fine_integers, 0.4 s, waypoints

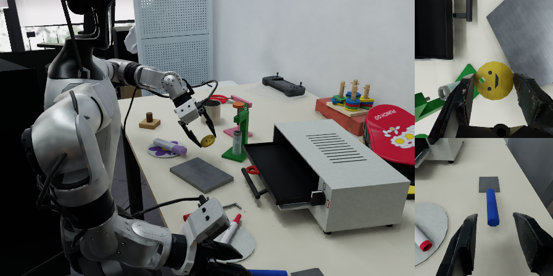R 189 -352 69, 90 -7 -43, -7 -100 1, 39. L 288 94 80, 39 -43 -81, -87 13 -48, 43. Camera -17 -776 510, 30 85 -42, 94 -33 0
18944,-35172,6948,26191,-875,16500,3910,28783,9387,8046,-18154,23280,-9454,4252

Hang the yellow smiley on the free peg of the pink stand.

18953,-35176,6950,26189,-867,16499,4012,32123,19113,10951,-15218,19181,-12191,3974
